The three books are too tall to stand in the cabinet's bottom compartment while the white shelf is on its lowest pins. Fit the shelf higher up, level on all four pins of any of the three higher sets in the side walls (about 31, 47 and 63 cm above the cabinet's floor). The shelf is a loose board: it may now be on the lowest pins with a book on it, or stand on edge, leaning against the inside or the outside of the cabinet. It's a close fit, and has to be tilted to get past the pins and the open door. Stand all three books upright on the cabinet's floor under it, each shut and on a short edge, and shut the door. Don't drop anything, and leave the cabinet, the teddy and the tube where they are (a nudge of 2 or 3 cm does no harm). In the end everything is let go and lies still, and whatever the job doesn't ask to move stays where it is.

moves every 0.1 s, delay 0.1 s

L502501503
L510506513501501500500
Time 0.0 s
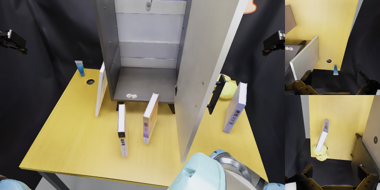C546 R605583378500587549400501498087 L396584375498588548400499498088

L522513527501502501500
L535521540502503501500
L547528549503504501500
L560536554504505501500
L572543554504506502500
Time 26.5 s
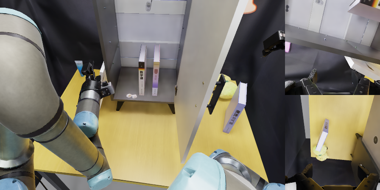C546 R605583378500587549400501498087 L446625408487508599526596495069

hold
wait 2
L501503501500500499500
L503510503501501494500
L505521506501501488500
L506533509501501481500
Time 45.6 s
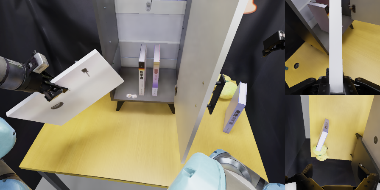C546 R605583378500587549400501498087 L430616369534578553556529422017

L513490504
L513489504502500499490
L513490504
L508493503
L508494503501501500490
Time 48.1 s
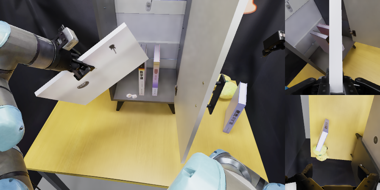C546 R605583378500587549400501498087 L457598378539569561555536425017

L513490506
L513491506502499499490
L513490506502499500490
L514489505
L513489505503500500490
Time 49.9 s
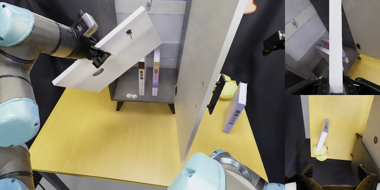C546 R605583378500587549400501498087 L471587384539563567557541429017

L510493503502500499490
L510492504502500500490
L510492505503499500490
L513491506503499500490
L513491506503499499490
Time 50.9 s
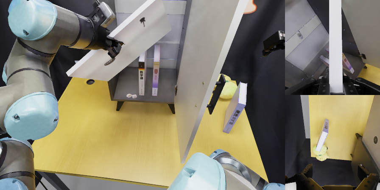C546 R605583378500587549400501498087 L481580390538557573559546434017

L510493506502498500490
L512491508503498500490
L512491509503498500490
L512491509504499500490
L513491509504499500490
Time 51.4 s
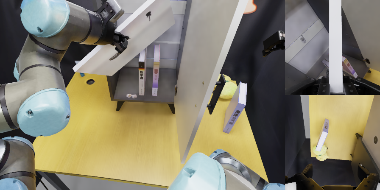C546 R605583378500587549400501498087 L486577393535554576560549437017

L512491508503499500490
L509494506
L508495507503499501490
L508495510504498501490
L510492512505498501490
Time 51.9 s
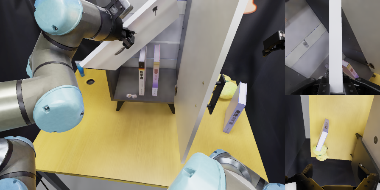C546 R605583378500587549400501498087 L490574397534551579561553441017

L509493512504498501490
L510493512504498501490
L509493512504498501490
L510493512504498500490
L507495509
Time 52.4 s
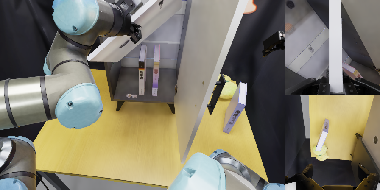C546 R605583378500587549400501498087 L495571402531546583561557446017

L506496510503498501490
L505496512504498502490
L506495515505498502490
L506495515505498501490
L505495515505498501490
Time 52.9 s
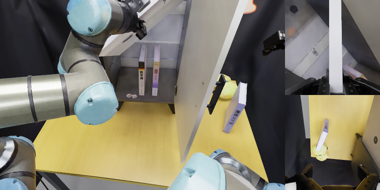C546 R605583378500587549400501498087 L497570408528541587562562451017

L506496515505498501490
L506495515504498501490
L504496512503498501490
L503496512504499501490
L502497513505499501490
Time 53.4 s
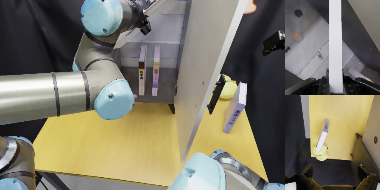C546 R605583378500587549400501498087 L500568414525536590562566457017

L503496516506499501490
L503496516505498502490
L503496517505498502490
L503496516505498501490
L503496516506499501490
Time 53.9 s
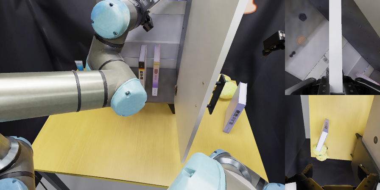C546 R605583378500587549400501498087 L501566421522529593561570464017

L503495516506499501490
L502495517507499501490
L501495517507499501490
L501495516507499501490
L501495516507499502490
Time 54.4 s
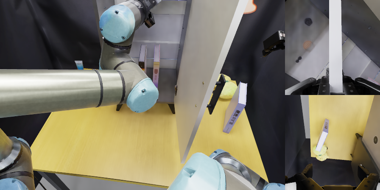C546 R605583378500587549400501498087 L502564429520520596560575472017

L501496514507499501490
L501495514507499501490
L501493514508499500490
L501492514508499501490
L500494512508500501490
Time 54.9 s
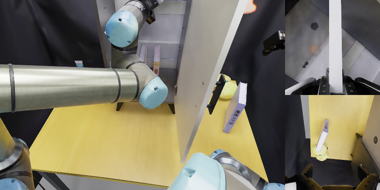C546 R605583378500587549400501498087 L502562435519508598559579482017

L501495511507500501490
L501496508505500500490
L501492507505500500490
L500488506506500500490
L501484508507500500490
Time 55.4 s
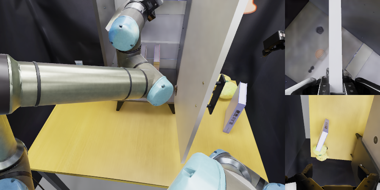C546 R605583378500587549400501498087 L502558439518499598559580490017

L501485508507500500490
L501485508507500500490
L501487507506500500490
L501492504503500500490
L501497501
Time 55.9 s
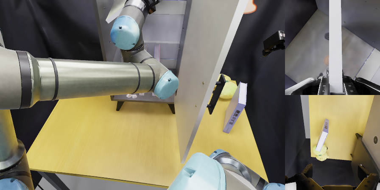C546 R605583378500587549400501498087 L502552442518489598559581498017

hold
hold
L500502504501501501490
L500503509
L501504510501502502490
L501503507
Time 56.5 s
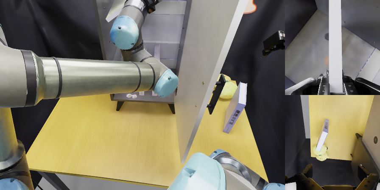C546 R605583378500587549400501498087 L502553444519489598558582498017

L501503504
L500503504
L501501503500500501490
L501501502
L501501501500500502490
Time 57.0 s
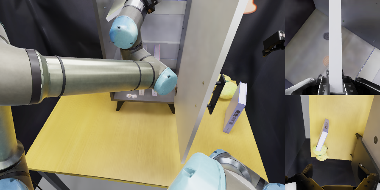C546 R605583378500587549400501498087 L502554446520489597556583498017

L501502501
L503501501500500504490
L505500500501500506490
L506497500501500508490
L506495499501500508490
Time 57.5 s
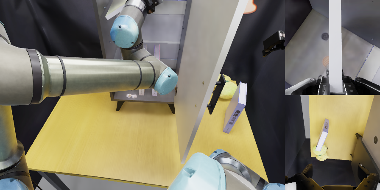C546 R605583378500587549400501498087 L504554446520490597549587498017

L503493500500500507490
L499491499500500506490
L496495500500500505490
L494499500501500504490
L495503500
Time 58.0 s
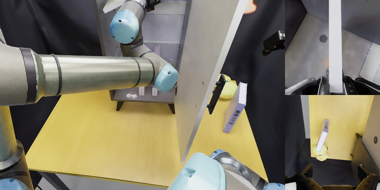C546 R605583378500587549400501498087 L503553446521492597542591498017

L495502500500500502490
L497501500
L498501500500500502490
L500502499501501502490
L501503499501501503490
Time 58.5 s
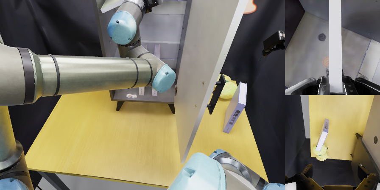C546 R605583378500587549400501498087 L502554446522492597539592499017

L501504500
L501503500
L501503500500500502490
L501503500
L501504500
